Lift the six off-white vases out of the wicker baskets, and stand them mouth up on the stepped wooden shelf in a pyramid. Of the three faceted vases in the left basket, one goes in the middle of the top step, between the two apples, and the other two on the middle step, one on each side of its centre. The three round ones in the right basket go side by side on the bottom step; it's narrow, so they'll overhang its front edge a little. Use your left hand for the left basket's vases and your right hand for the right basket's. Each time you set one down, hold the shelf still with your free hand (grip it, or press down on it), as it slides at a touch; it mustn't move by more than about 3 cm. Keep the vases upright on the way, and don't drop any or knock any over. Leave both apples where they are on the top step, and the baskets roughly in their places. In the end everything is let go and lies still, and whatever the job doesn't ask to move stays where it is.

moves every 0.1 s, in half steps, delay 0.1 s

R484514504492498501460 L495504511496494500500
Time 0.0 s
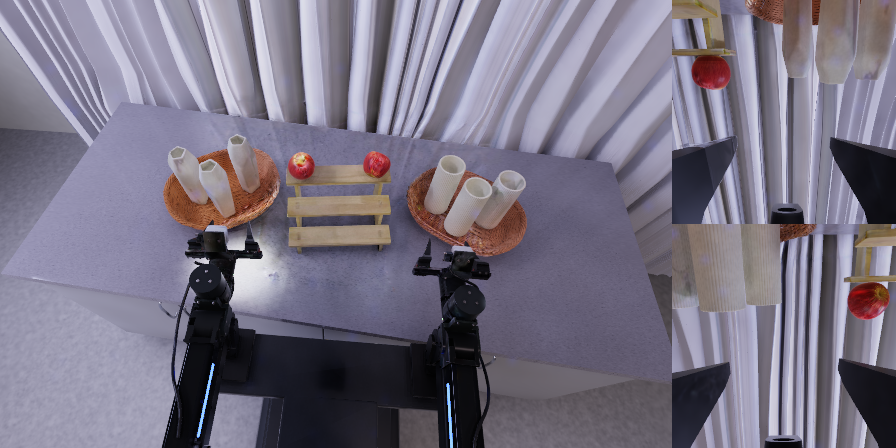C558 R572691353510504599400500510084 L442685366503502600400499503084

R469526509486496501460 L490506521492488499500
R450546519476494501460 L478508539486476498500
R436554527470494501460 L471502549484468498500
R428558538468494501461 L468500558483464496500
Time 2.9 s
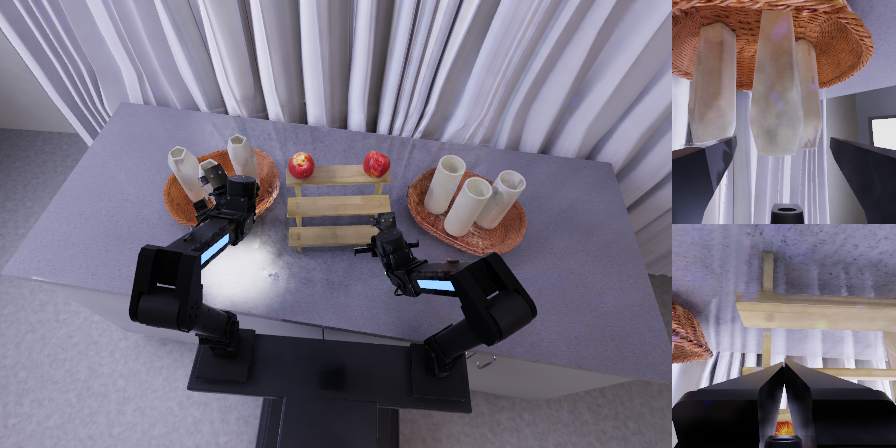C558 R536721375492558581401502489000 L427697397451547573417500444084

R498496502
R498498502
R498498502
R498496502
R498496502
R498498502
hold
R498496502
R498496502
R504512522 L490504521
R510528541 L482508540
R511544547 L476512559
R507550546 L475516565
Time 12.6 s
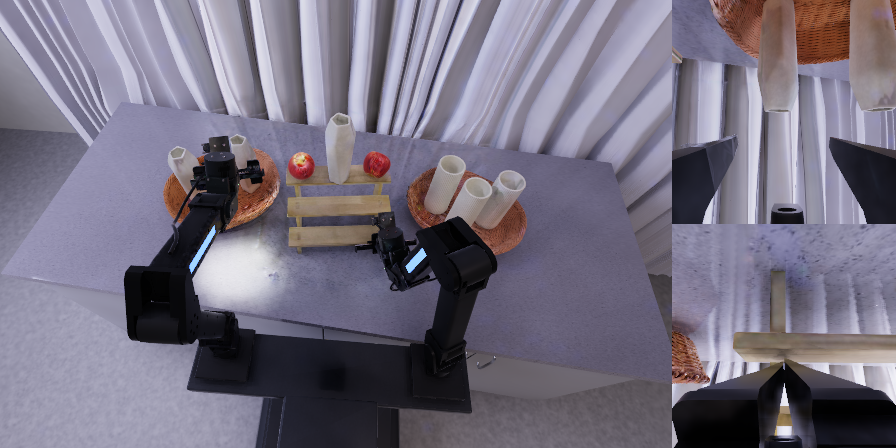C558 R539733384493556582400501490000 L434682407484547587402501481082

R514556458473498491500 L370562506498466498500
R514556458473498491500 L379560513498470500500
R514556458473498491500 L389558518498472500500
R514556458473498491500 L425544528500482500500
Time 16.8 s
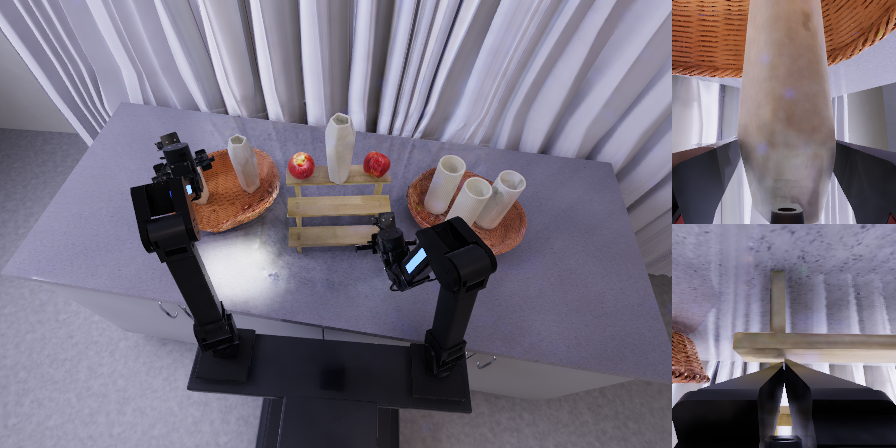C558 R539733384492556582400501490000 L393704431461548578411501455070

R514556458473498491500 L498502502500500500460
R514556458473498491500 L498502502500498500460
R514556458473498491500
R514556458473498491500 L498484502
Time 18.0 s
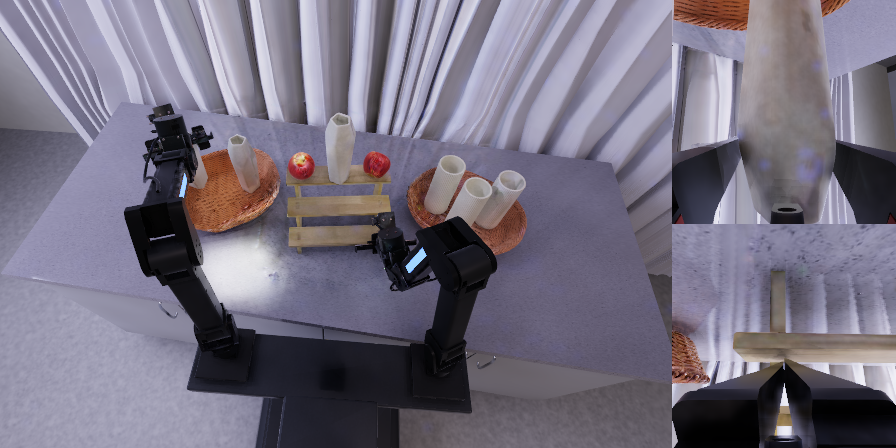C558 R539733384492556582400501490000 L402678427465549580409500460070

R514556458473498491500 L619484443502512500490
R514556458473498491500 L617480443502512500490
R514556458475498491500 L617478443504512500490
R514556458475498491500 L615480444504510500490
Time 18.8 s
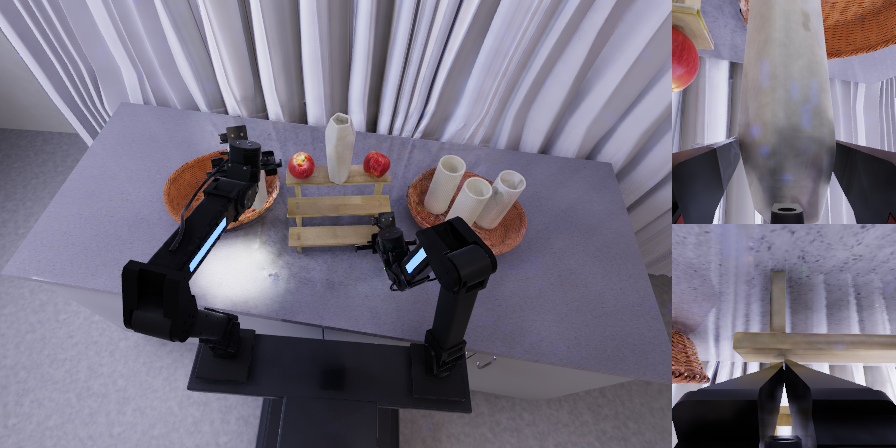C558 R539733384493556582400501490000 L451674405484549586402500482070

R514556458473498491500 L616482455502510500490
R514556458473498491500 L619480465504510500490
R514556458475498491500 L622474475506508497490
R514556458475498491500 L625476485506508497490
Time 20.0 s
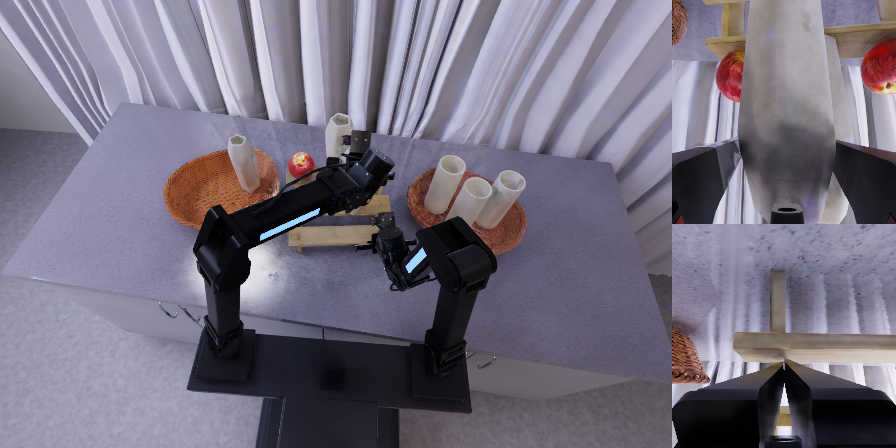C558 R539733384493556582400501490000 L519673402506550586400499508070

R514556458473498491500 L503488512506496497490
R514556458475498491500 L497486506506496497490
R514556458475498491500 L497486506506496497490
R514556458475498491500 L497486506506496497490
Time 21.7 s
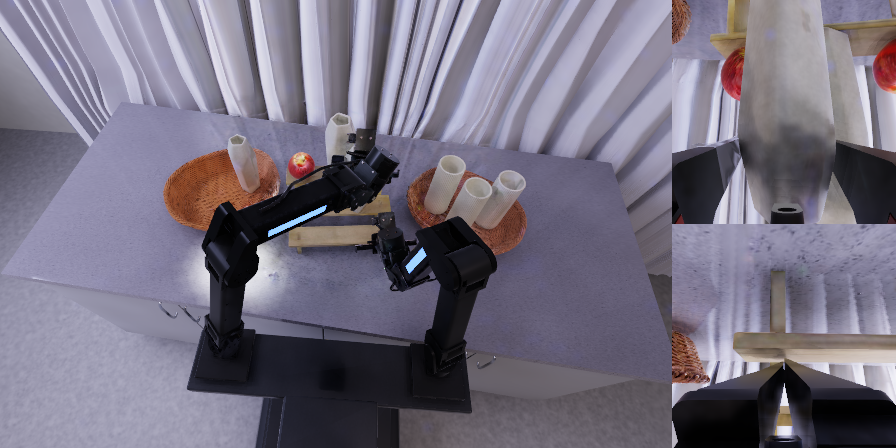C558 R539733384492556582400501490000 L521674404506550586400499508070

R514556458473498491500 L496488504506496497490
R514556458473498491500 L496488504506496497490
R514556458473498491500 L496488504504496498490
R514556458473498491500 L496490502
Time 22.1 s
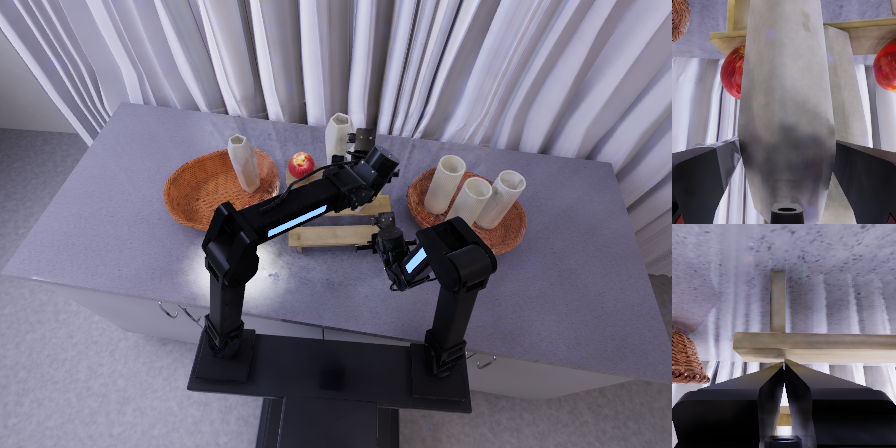C558 R539733384493556582400501490000 L521673404506549587400500508070

R514556458473498491500 L496492502
R514556458475498491500 L496490504
R514556458475498491500 L496490504
R514556458475498491500 L496492504
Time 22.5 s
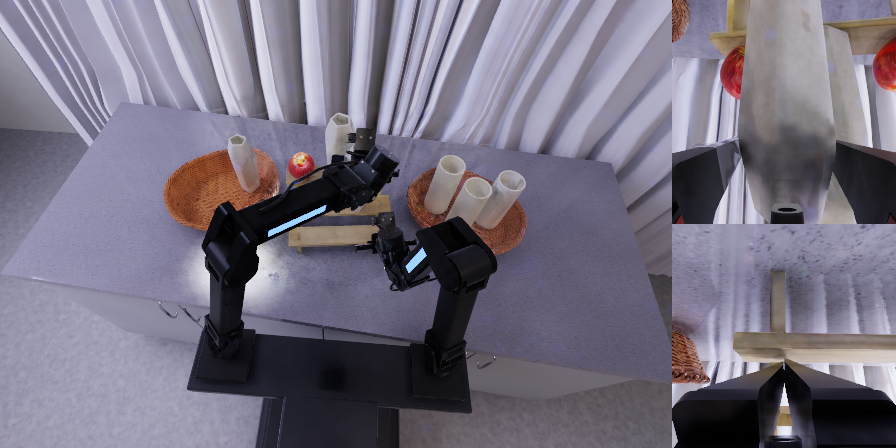C558 R539733384492556582400501490000 L521673404506549587400500508070

R514556458473498491500 L496494502
R514556458473498491500 L496494502
R514556458473498489500 L496506504
R514556458473498491500 L496518504
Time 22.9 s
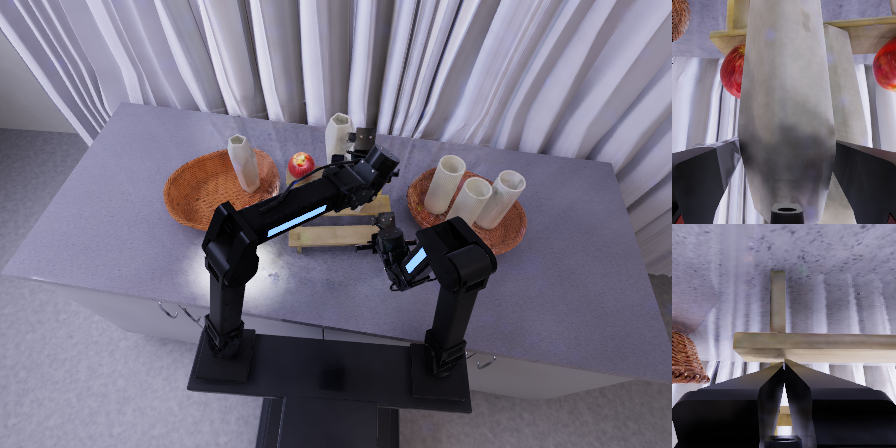C558 R539733384492556582400501490000 L521673404506549587400500508070

R514556458473498491500 L494526505
R514556458475498491500 L497526506
R514556458475498491500 L497514506504496500514
R514556458473498491500 L498502504504498500513
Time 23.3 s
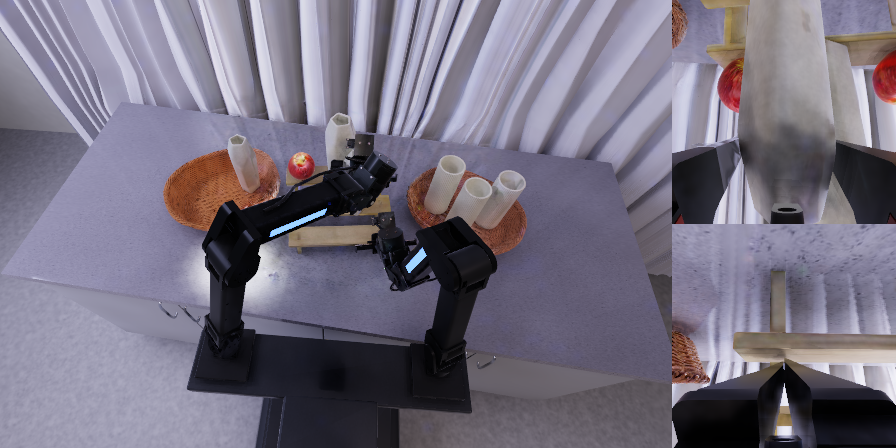C558 R539733384492556582400501490000 L521678404506550587400499507071

R514556458473498491500 L498494504504498500512
R514556458473498491500 L498498500
R514556458473498491500
R514556458473498491500
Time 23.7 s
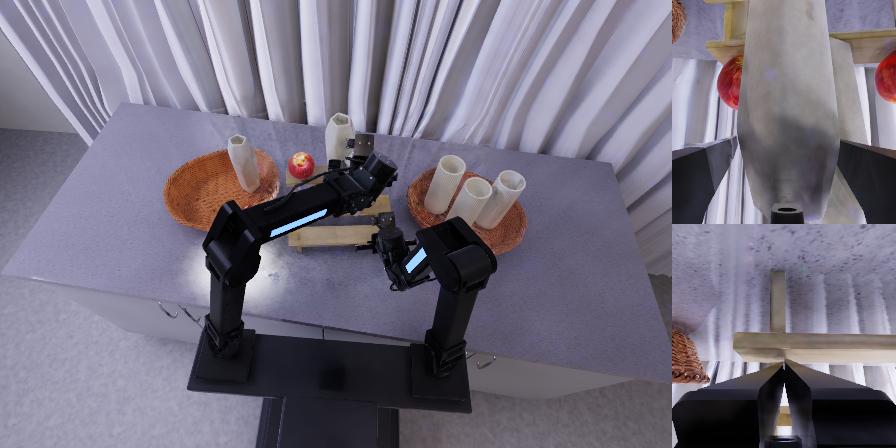C558 R539733384493556582400501490000 L521678405506548588400500507083

R514556458473498491500 L495492476
R514556458475498491500 L495482454
R514556458475498491500 L492472426
R514556458475498491500 L490472409
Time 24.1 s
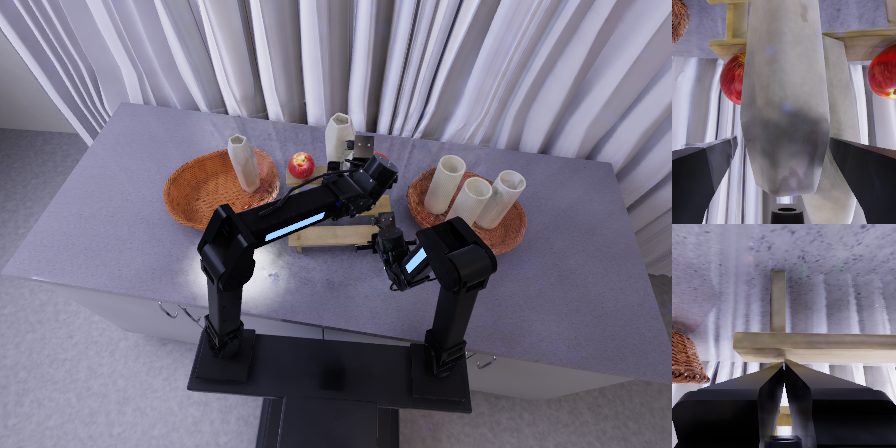C558 R539733384493556582400501490000 L520674399506547588400500507083

R514556458473498491500 L445496433498494500500
R514556458473498491500 L402520466498488500500
R514556458473498491500 L372536510500484502500
R514556458473498491500 L375538533502486500500
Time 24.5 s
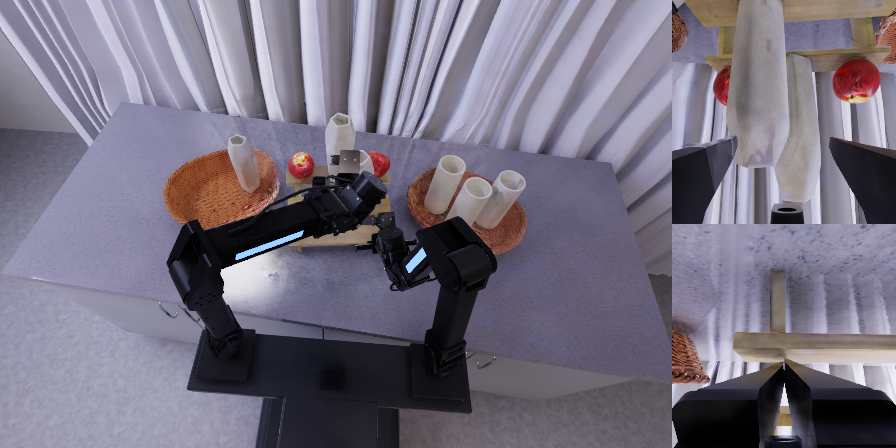C558 R539733384492556582400501490000 L508674389502548588400500503083

R514556458473498491500 L378540547500490498500
R514556458473498491500 L385540550500492498500
R514556458473498491500 L385538552500494498500
R514556458473498491500 L387538554500494500500
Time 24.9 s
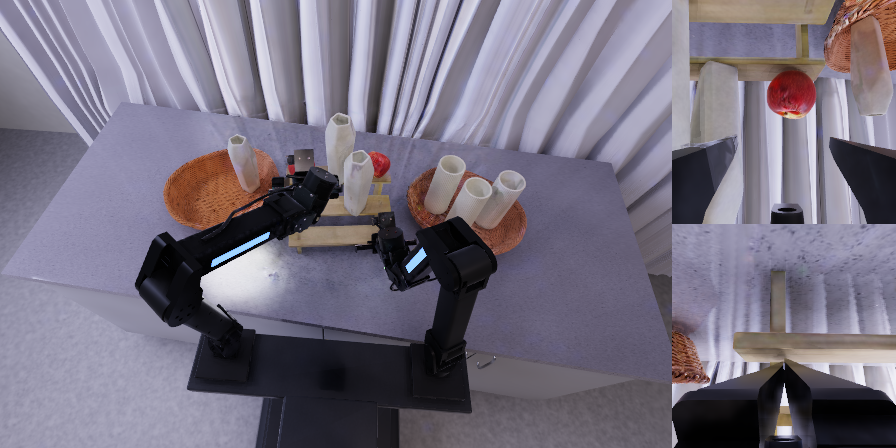C558 R539733384493556582400501490000 L483682397494548587400500493083

R514556458475498491500 L387538556502494500500
R514556458475498491500 L389538556502496500500
R514556458475498491500 L389538556502496500500
R514556458473498491500 L389538556502496498500
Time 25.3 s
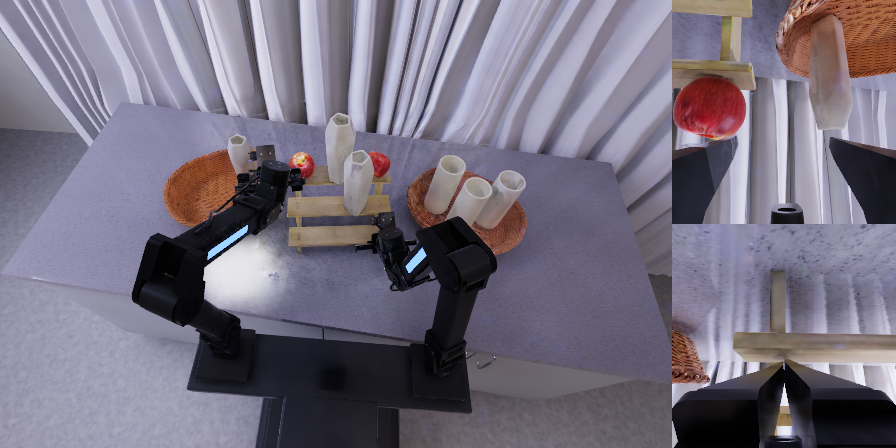C558 R539733384492556582400501490000 L459689408487548587401500486083

R514556458473498491500 L400538559502496498500
R514556458473498491500 L412536562502496500500
R514556458473498491500 L448526558
R514556458473498491500 L473516553
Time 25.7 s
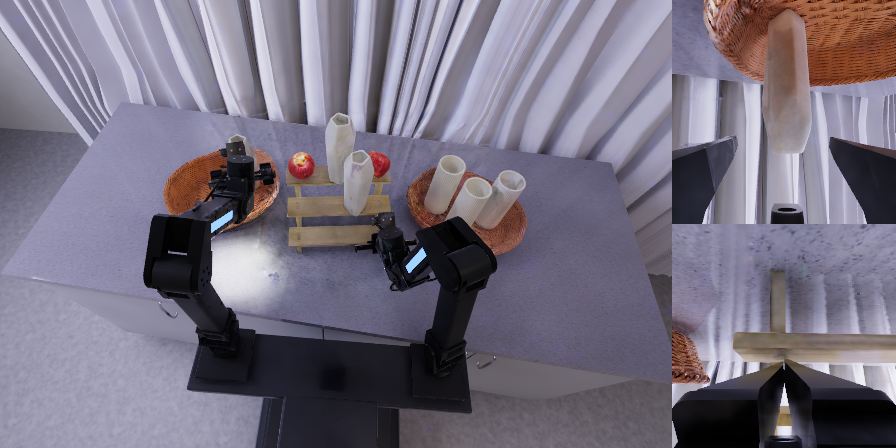C558 R539733384493556582400501490000 L439698418482549585402500480083

R514556458473498491500 L497506532
R514556458473498491500 L503500514
R514556458475498491500 L505496506
R514556458475498491500 L504496504
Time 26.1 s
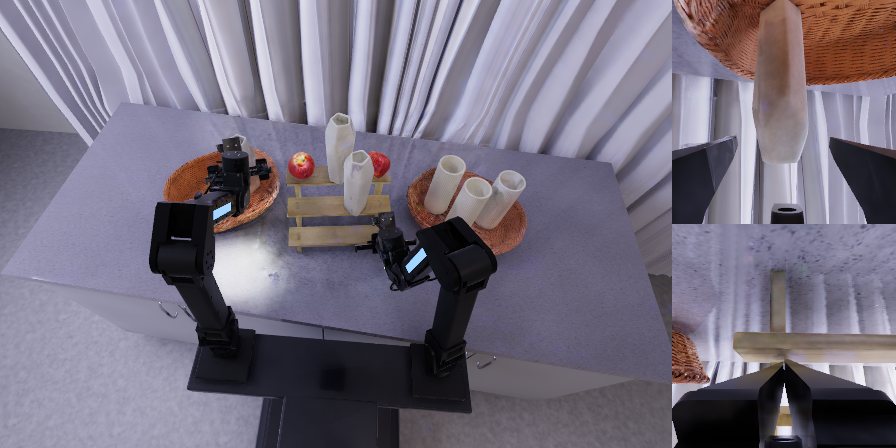C558 R539733384493556582400501490000 L437699423483548586402500481083

R514556458475498491500 L504498502
R514556458473498491500 L504498502
R514556458473498491500 L504500504
R514556458473498489500 L504500504
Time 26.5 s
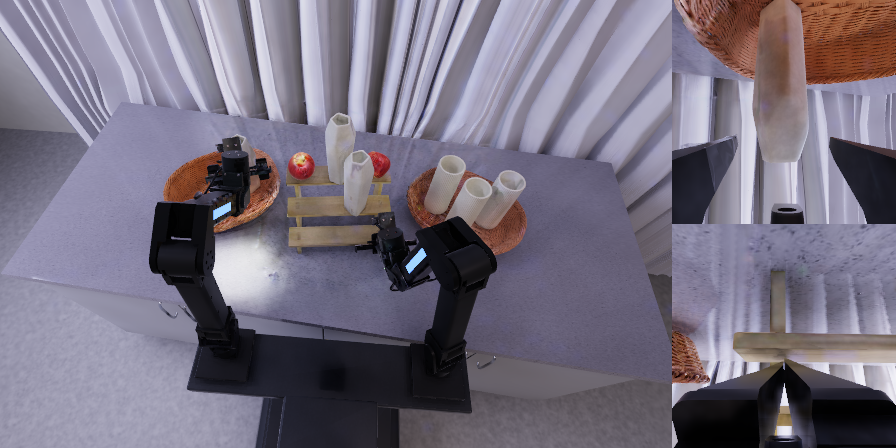C558 R539733384492556582400501490000 L437699423483548586402500481083

R514556458473498491500 L504498502
R514558458473498491500 L504498502
R514556458473498491500 L504498502
R514556458475498491500 L504498502
R514556458473498491500 L504498502
R514556458473498491500 L504498502
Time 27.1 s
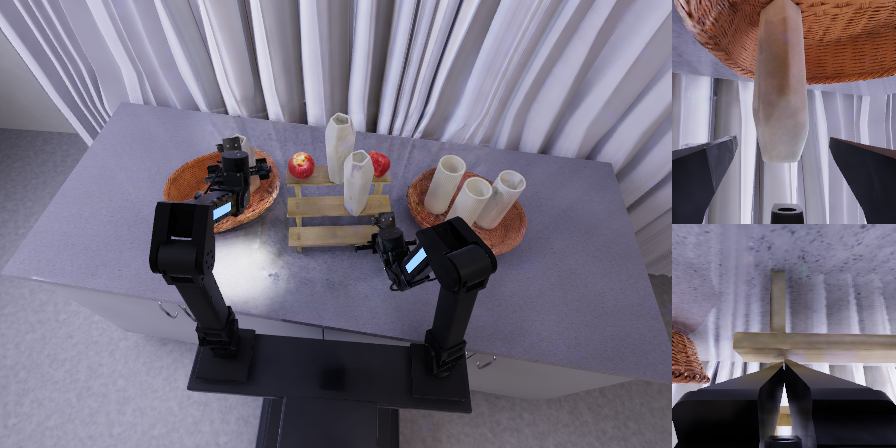C558 R539733384493556582400501490000 L437699423483548586402500481083

R514556458473498491500
R514556458475498491500
R514556458475498491500
R514556458475498491500
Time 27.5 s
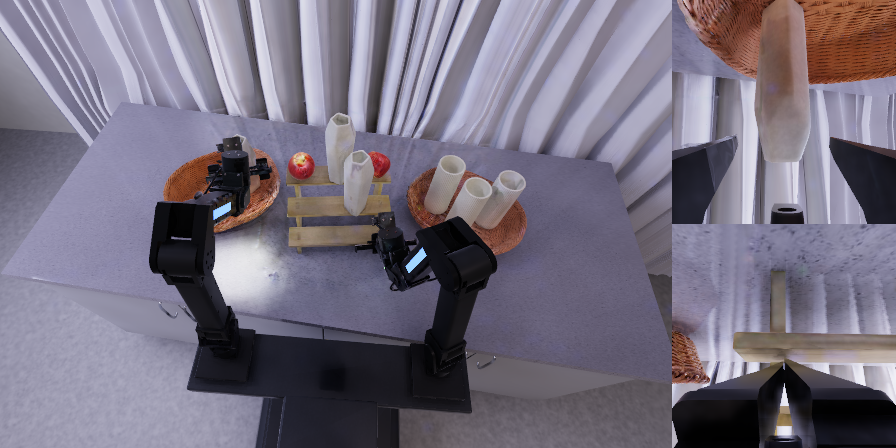C558 R539733384493556582400501490000 L438699424484548586402501481083

R514556458473498491500
R514556458473498491500
R514556458473498491500 L496504523
R514556458473498491500 L493508543
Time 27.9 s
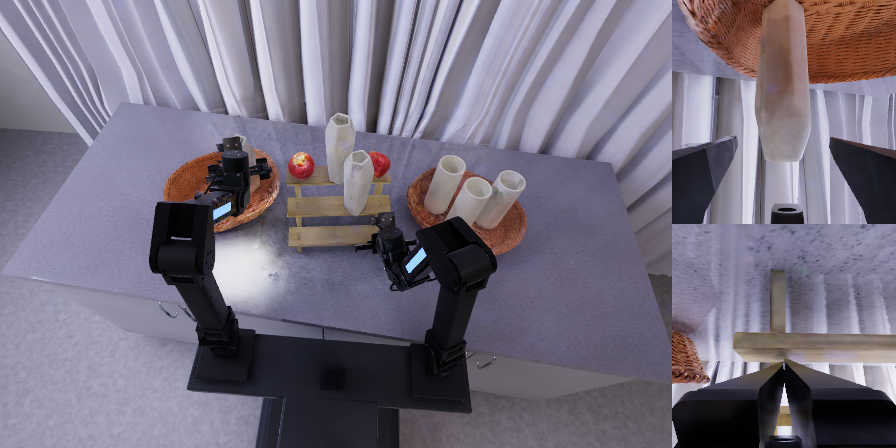C558 R539733384492556582400501490000 L438699424484548586402501482083

R514556458473498491500 L488514556
R514556458473498491500 L486516558
R514556458473498491500 L488518556
R514556458473498491500 L489520549
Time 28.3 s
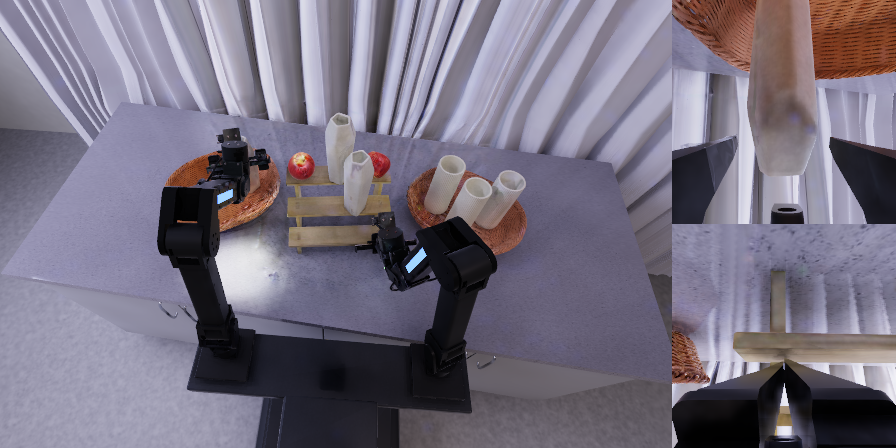C558 R539733384493556582400501490000 L436701435483547587402501481083

R514556458475498491500 L491518543
R514556458475498491500 L490518541
R514556458475498491500 L495514525498500500460
R514556458473498491500 L497512506496500500460
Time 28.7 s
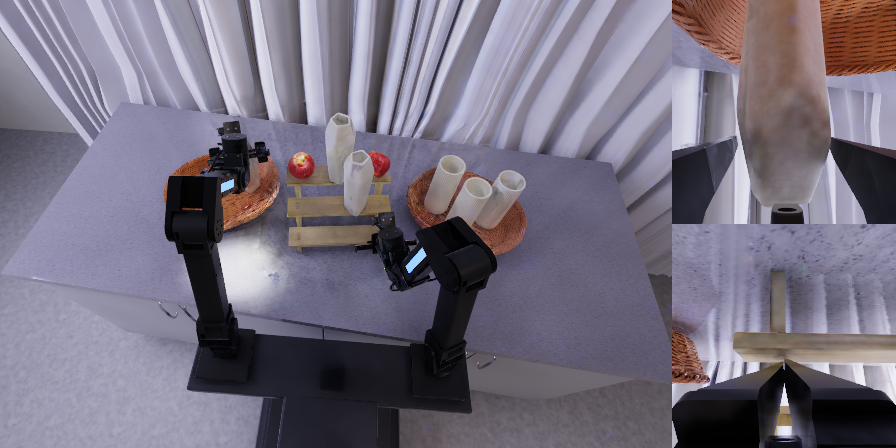C558 R539733384492556582400501490000 L434703443484547587402501481076

R514556458473498491500 L498508498496500500460
R514556458473498489500 L498508498498500498460
R514556458473498491500 L498510498498500498460
R514556458473498491500 L500510498498500500460
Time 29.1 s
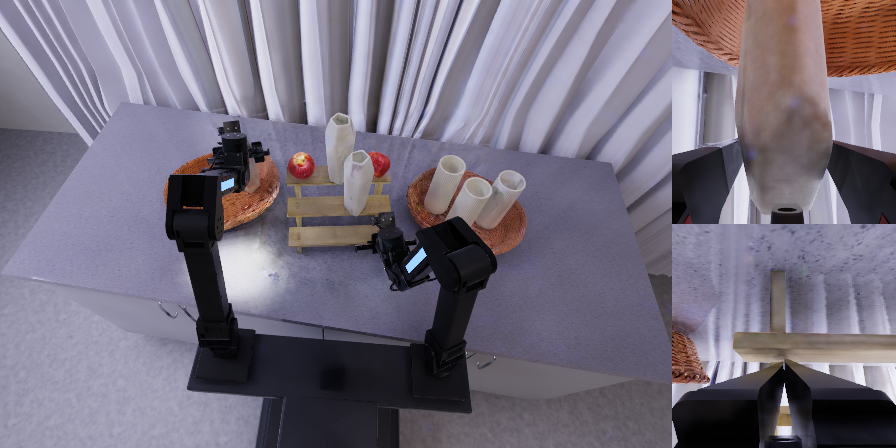C558 R539733384493556582400501490000 L434704444484547587402501481064

R514556458473498491500 L491492495
R514556458475498491500 L485476492
R514556458475498491500 L468442483
R514556458475498491500 L456412481
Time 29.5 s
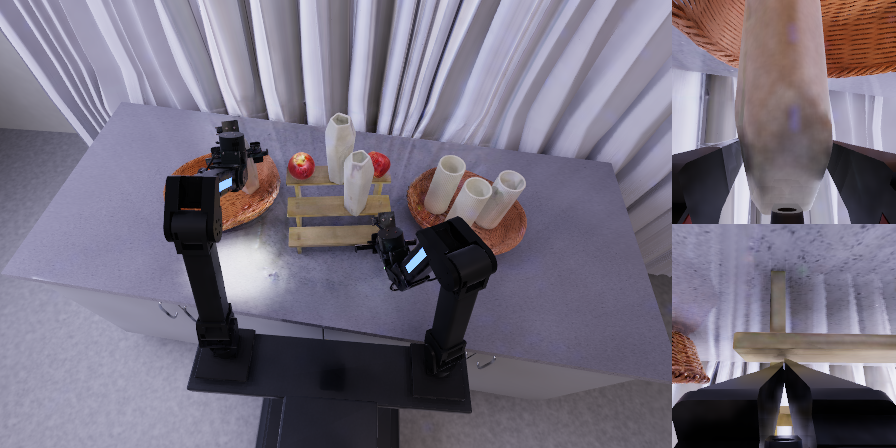C558 R539733384493556582400501490000 L433702442485550586402501482064

R514556458473498491500 L457388474
R514556458473498491500 L464388466502504500490
R514556458473498491500 L510416441500514500490
R514556458473498491500 L550440420498522500490
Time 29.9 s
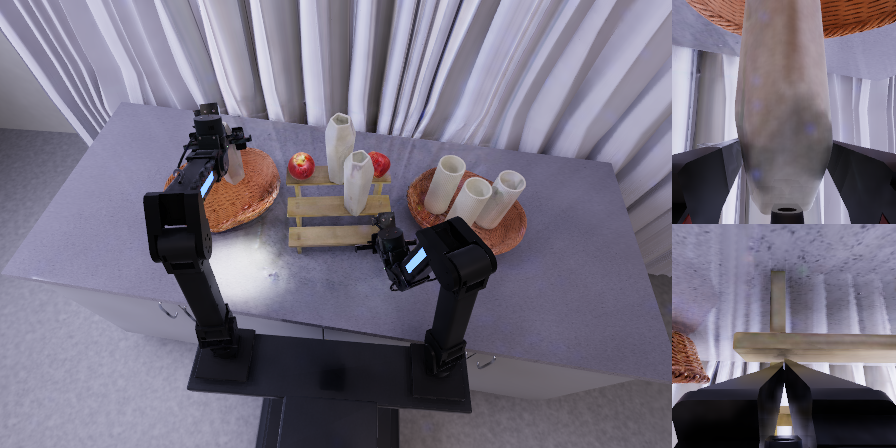C558 R539733384493556582400501490000 L425682436485548587402501482064

R514556458473498491500 L585468411498528500490
R514556458473498491500 L601484409498530498490
R514556458473498491500 L601488409500530498490
R514556458473498491500 L597484411500528500490
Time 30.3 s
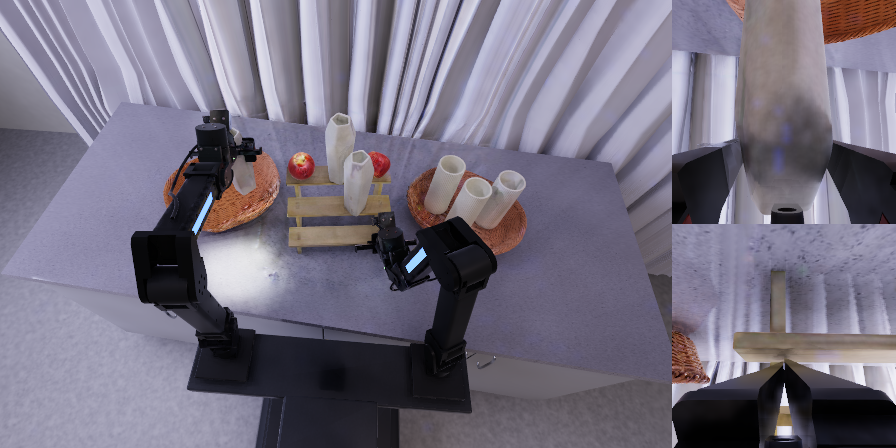C558 R539733384493556582400501490000 L440675419500549587400501499064

R514556458475498491500 L600482417502530500490
R514556458475498491500 L604484419500530500490
R514556458475498491500 L611484428500532500490
R514556458473498491500 L616482435500532500490
